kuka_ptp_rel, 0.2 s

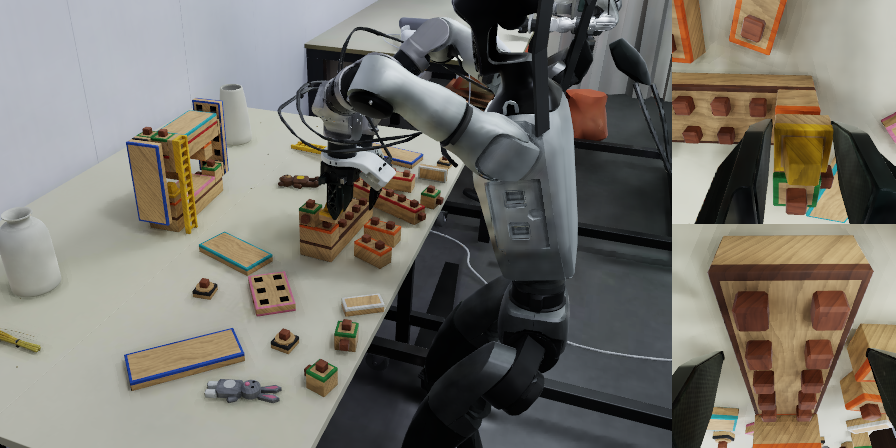R joints -119 -45 133 6 -99 -12 -35, 297 -69 48, 2 34 -94, -100 7 1, 74. L joints -133 44 -128 4 -7 -40 -45, 266 68 101, 4 -2 -100, 7 100 -1, 30. Camera -87 1000 638, 31 -81 -49, -93 -36 0

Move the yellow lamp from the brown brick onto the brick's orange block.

R: PTP_REL {A1 0.07, A2 0.06, A3 0.01, A4 0.03, A5 -0.01, A6 0.04, A7 0.04}
R: GRIP(75.0)
L: PTP_REL {A1 -0.18, A2 -0.01, A3 0.06, A4 -0.26, A5 0.19, A6 0.13, A7 0.07}
L: GRIP(0.0)
